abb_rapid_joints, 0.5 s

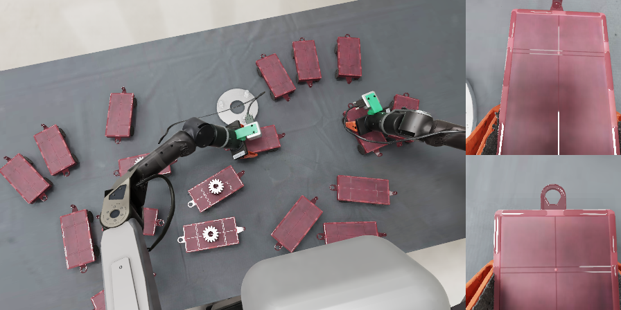R joints 15 115 -74 -44 -47 50, 478 -409 34, 50 6 -86, 13 -99 0, 75. L joints -19 171 -112 -8 46 44, 499 -50 32, -2 -64 -77, -100 2 1, 75. Camera 214 82 923, 28 -8 -96, -26 -97 0
T_ROB_R: MoveAbsJ [14.9,114.7,-73.8,-43.6,-47.3,50.2], vmax, fine, tool0;
T_ROB_R: g_MoveTo 74.7;
T_ROB_L: MoveAbsJ [-19.0,170.6,-112.4,-7.8,45.6,44.4], vmax, fine, tool0;
T_ROB_L: g_MoveTo 74.7;

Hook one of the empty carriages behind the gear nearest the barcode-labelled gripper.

T_ROB_R: MoveAbsJ [15.6,114.4,-73.5,-42.2,-47.9,49.6], vmax, fine, tool0;
T_ROB_R: g_MoveTo 98.5;
T_ROB_L: MoveAbsJ [-19.3,170.2,-111.8,-7.9,45.6,43.9], vmax, fine, tool0;
T_ROB_L: g_MoveTo 89.7;
